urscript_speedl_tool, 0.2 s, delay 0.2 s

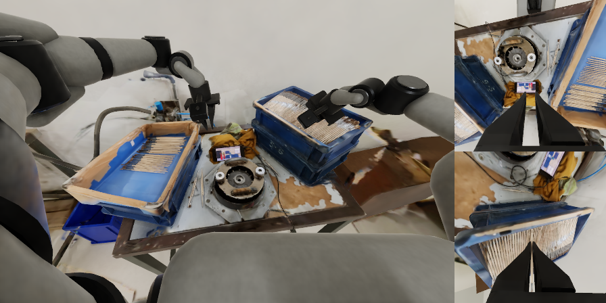R 290 327 475, -14 88 45, -54 -45 71, 3. L -59 314 425, 16 98 -13, -99 16 -5, 16. Base. Camera 607, 0 71 70, 100 0 0

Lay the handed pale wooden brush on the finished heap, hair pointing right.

speedl(in_tool([-0.005, -0.062, 0.079, 0.15, -0.03, 0.09]), a=5) # right
rq_move(255) # right
speedl(in_tool([0.000, 0.000, 0.000, 0.00, 0.00, 0.00]), a=5) # left
rq_move(208) # left
set_base([0.000, 0.000, 0.00])
